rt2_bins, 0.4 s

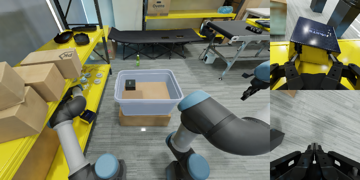R 334 -589 703, 0 0 -100, 43 -90 0, 1. L 481 646 265, -49 -71 -51, -87 36 33, 60. Camera -120 77 1240, 69 3 -72, 2 -100 -2

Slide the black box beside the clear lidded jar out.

0 128 128 128 128 128 128 255 128 128 128 128 127 128 75
